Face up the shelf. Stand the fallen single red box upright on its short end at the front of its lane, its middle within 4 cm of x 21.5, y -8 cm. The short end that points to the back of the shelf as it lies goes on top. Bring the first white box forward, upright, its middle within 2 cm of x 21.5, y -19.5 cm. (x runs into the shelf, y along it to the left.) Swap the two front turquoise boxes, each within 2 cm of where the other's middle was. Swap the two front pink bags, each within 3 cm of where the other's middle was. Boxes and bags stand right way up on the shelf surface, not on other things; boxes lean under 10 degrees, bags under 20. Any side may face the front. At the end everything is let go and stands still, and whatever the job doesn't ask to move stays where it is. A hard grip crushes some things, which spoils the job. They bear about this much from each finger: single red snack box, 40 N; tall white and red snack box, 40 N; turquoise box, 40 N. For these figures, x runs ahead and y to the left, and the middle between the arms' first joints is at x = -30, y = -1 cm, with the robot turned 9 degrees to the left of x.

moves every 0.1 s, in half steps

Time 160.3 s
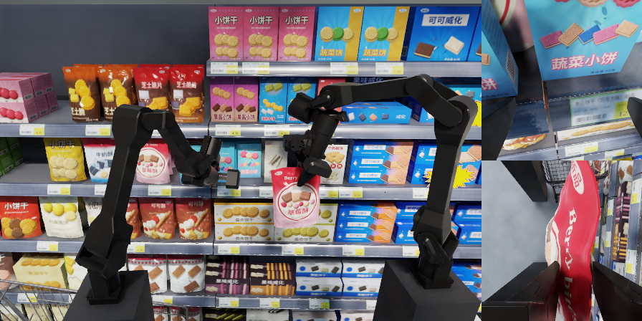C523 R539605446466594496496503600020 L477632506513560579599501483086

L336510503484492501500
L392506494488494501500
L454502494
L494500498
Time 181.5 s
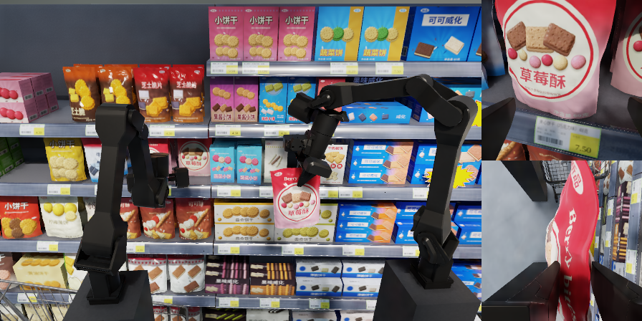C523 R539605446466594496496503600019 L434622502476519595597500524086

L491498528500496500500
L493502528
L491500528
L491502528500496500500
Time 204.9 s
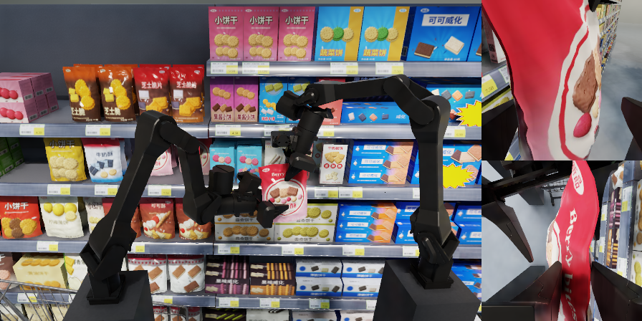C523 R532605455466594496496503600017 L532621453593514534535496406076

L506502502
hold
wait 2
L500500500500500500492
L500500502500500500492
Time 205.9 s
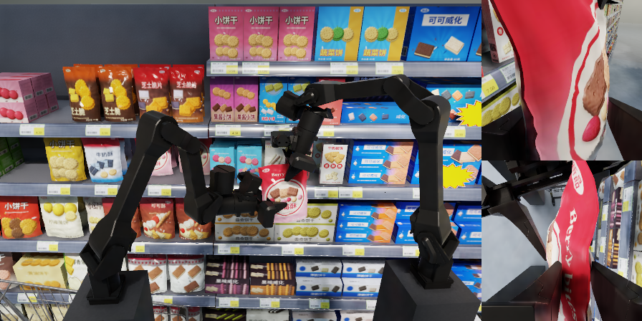C523 R532605455466594495496504600017 L532621454593514535536496407046

L500500498500500500492
L500500498500500500485
L500502498500500500485
L500500498500500500492
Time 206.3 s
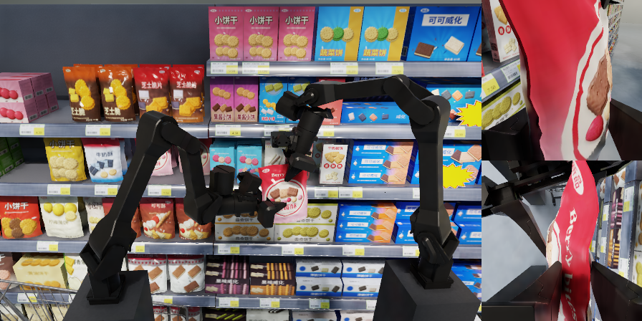C523 R532605454466594495496504600017 L532621454592514535536496407040

L500500498500500500485
L502500500500500500492
L500500500500500500492
L500498500500500500492
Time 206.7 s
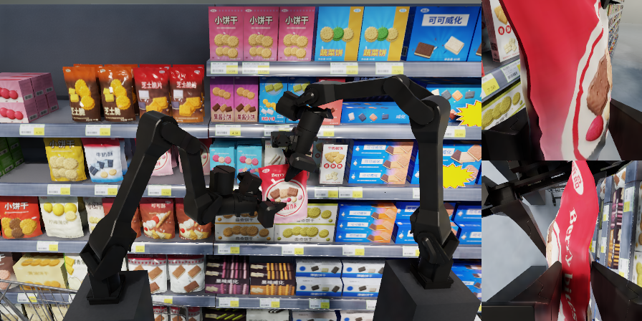C523 R532605454466594495496504600017 L532621454592514535536495407040

hold
hold
hold
hold
R500498500500500500533
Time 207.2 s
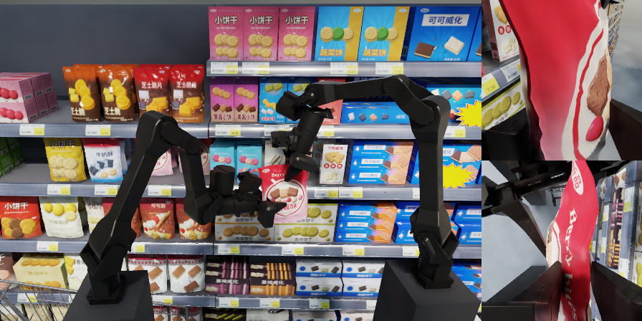C523 R532605454466594495496504600022 L532621453593515535536495407040

R500500500500500500533
R500500500500500500522
L498502504
L498502504
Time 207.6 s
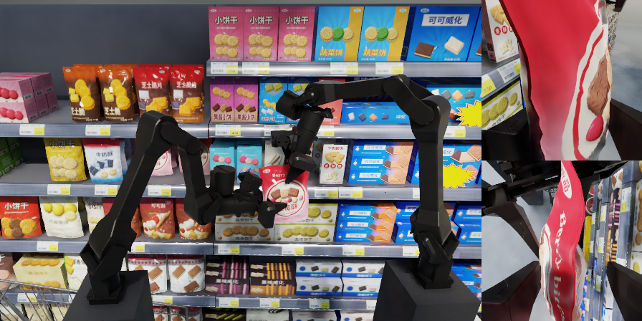C523 R532605455466594496496503600050 L532621453593514534535495406040

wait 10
R504488502
R512458505
R526424507
R536406504
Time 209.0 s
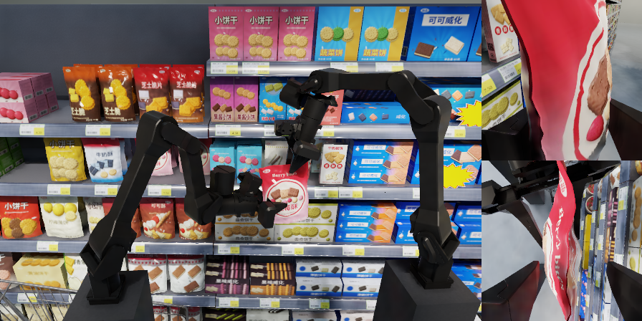C523 R535595456466594495496504600050 L532621453593514534535495406040

R538414498
R528440499
R512474499
R502496500
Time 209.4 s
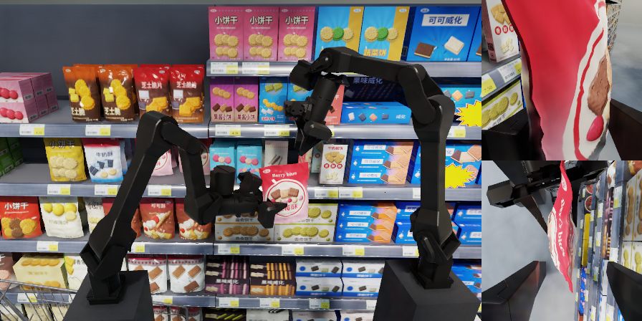C523 R540585456466594495496504600050 L532621453593514534535495406040

hold
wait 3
L492500508
L469500528500492502490
L435498555500480502490
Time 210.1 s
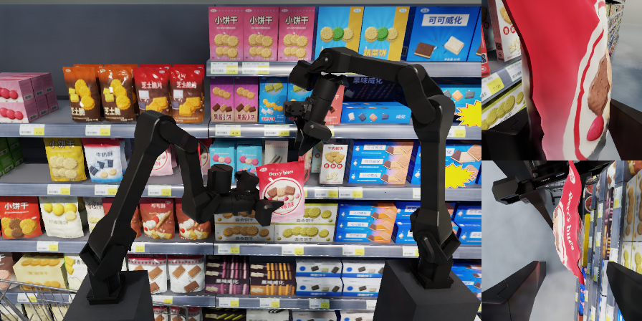C523 R540585456466594495496504600050 L530621455592514536537495407040

L404500575500472502490
L373502591500464502490
L347500592498458502490
L328500583498454504490
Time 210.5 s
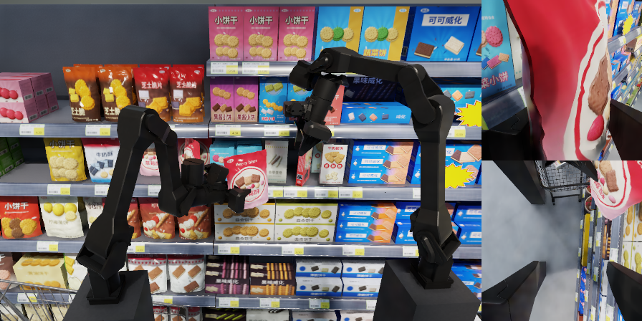C523 R539585456466594495496504600050 L502621475578516560562496421039

L313502570498452504490
L308502552498452504490
L311502532498452502490
L319502516498454502490
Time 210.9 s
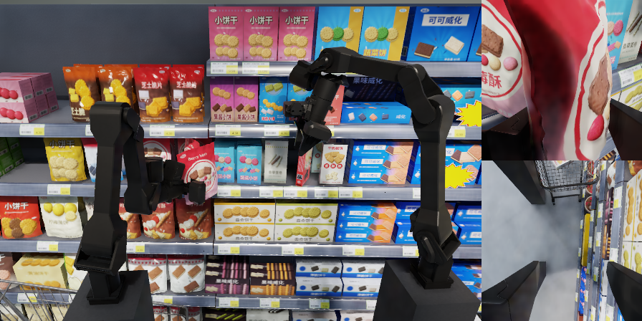C523 R539585456466594495496504600050 L464621485553519583585497447039

L336502499498458502490
L357502487498462502490
L387502482498468502490
L417502482498476500490
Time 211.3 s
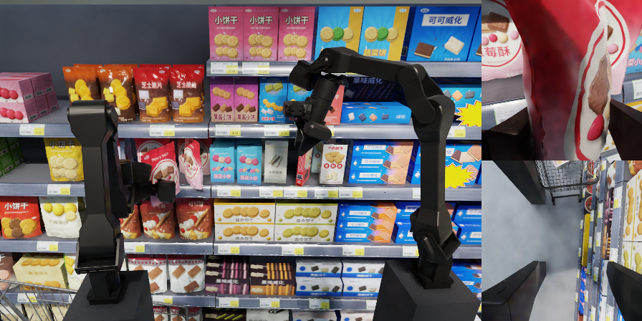C523 R539585456466594495496504600050 L438621483530520593595497469039

L451500487500486500490
L482502493
hold
hold
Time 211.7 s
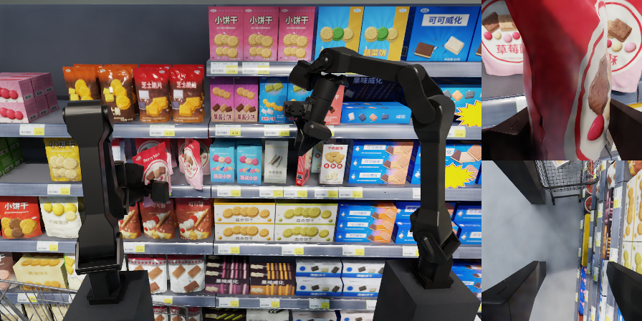C523 R539585456466594495496504600050 L434621482527520594596497473039

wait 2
L499500510
L488498537
L478500569500498500490
L469498594500496500490
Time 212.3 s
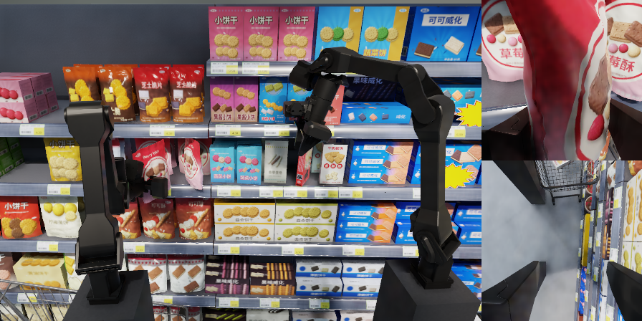C523 R539585456466594495496504600050 L431621492526520594596497474039

L464498606500494500490
L462496608
L461496598500496500490
L468496578
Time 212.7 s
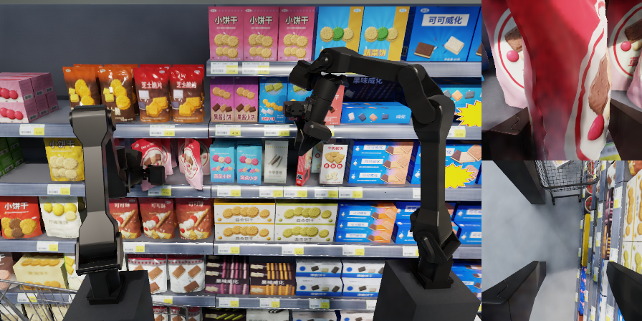C523 R539585456466594495496504600050 L424621512523520595597497477039

L480500547500498500490
L491498520
L498500504
hold
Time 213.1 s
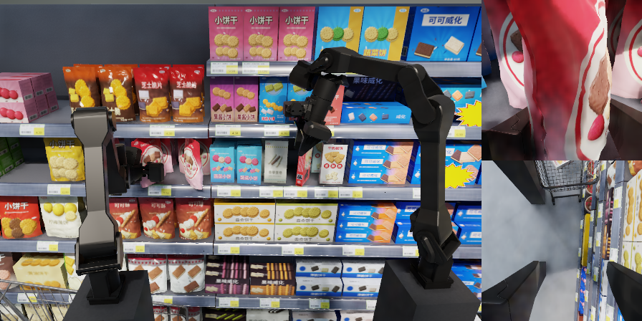C523 R539585456466594495496504600050 L422621516523520595597497477039

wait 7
L500502502
L500502506
L498504508
L500506508
L502506508
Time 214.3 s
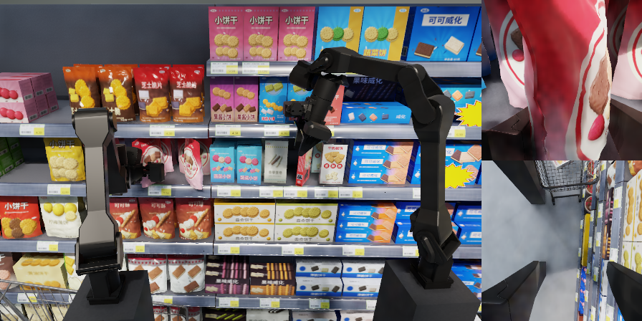C523 R539585456466594495496504600050 L422622518523520595597497477039

L500504506
L502504502
hold
L500504498
hold
L500504498
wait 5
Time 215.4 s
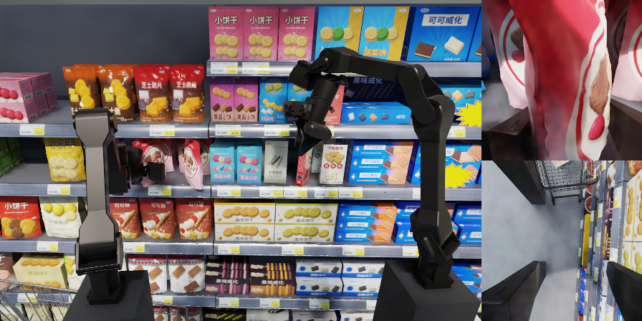C523 R539585456466594495496504600050 L422622518523520595597497477039

L500502500498500500538
L498500500500500500538
L498502500500500500528
L500498500500500500506
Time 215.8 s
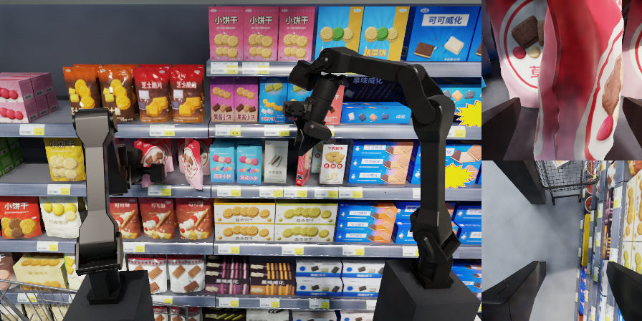C523 R539585456466594495496504600050 L422623518523520595597497477078

L500498500
hold
hold
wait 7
L493500490
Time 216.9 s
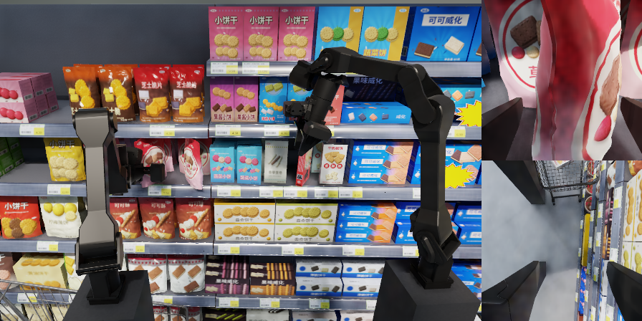C523 R539585456466594495496504600050 L422623518523521595597497477075

L478502461500494500500
L464502428500488500500
L461500410500486500500
L465500414500486500500
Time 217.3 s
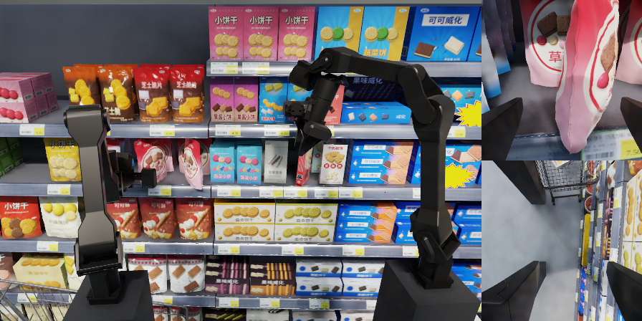C523 R539585456466594495496504600050 L416622506517521596599497484075

L479498441500490500500
L493498474
L498498494
L500500500
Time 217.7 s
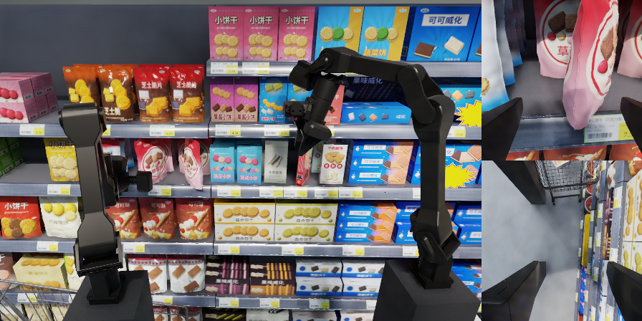C523 R539585456466594495496504600050 L414622499512520597599497488075

hold
hold
hold
hold
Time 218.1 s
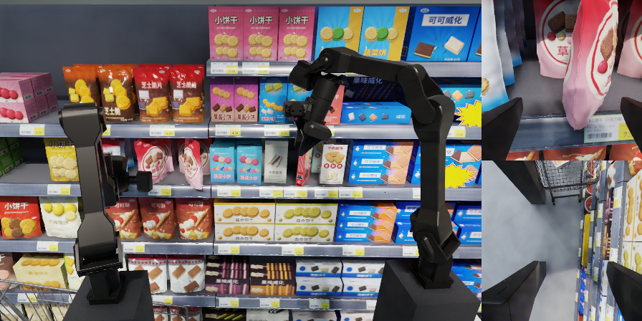C523 R539585456466594495496504600050 L414622499512520597599497488075

hold
hold
hold
hold
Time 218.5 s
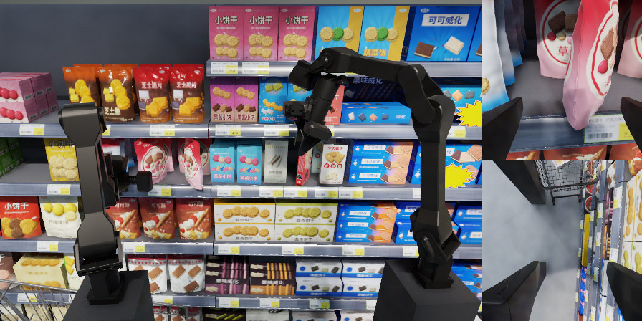C523 R539585456466594495496504600050 L414622499512520597599497488075

hold
hold
hold
hold
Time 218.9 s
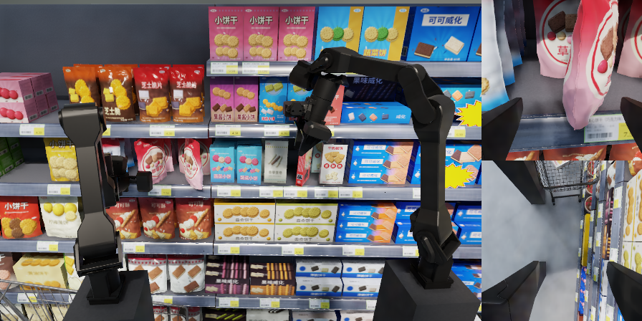C523 R539585456466594495496504600050 L414622499512520597599497488075

done
